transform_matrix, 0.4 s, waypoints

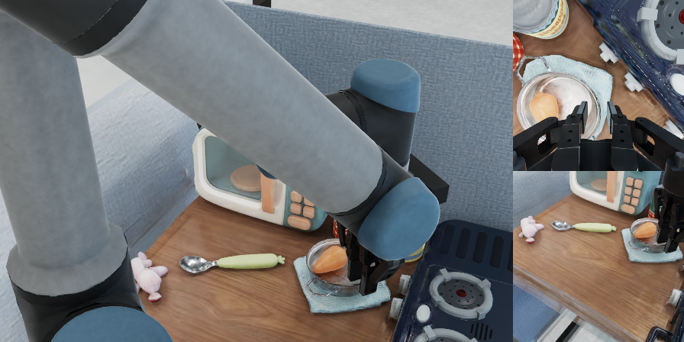R 370 -115 49, 0 0 -100, -64 -76 0, 24. Camera -264 -266 647, 75 36 -56, 44 -90 0
matrix: 0.765 -0.645 0.001 0.370 -0.645 -0.765 0.000 -0.115 0.000 -0.001 -1.000 0.049; gripper: 0.024

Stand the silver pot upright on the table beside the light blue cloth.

matrix: 0.765 -0.644 0.000 0.368 -0.644 -0.765 0.001 -0.114 -0.001 -0.001 -1.000 0.041; gripper: 0.000
